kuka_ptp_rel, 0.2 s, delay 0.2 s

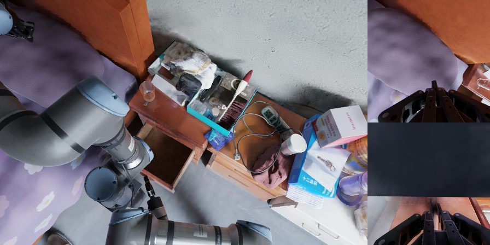R joints 27 -171 -109 -86 -29 95, 118 280 -271, 56 83 -5, 3 4 100, 13. L joints -10 -92 -85 -85 80 43, 272 806 362, 20 11 -97, 58 -81 3, 0. Camera 65 1 1072, 31 20 -93, 54 -84 0

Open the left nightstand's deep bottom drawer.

R: PTP_REL {A1 0.33, A2 -0.05, A3 -0.16, A4 0.13, A5 0.25, A6 0.05}
R: GRIP(25.7)
L: GRIP(0.0)
